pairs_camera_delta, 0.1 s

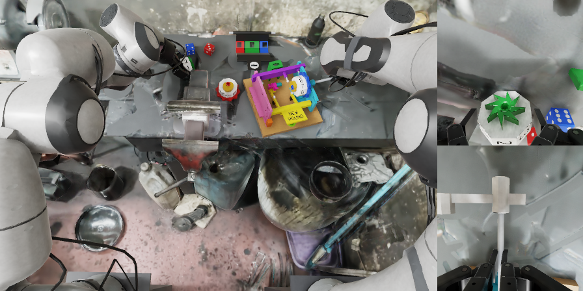R 380 -225 1009, -4 20 98, 26 95 -18, 8. L -114 -278 1083, 47 15 87, -38 -85 36, 74. Camera 922, 1 -39 -92

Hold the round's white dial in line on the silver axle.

R: position x=+0 y=+0 z=+0 rotation rx=+0.0 ry=+0.0 rz=+0.0 grip=-8 | L: position x=-1 y=+0 z=+0 rotation rx=+0.0 ry=+0.1 rz=-0.1 grip=-1
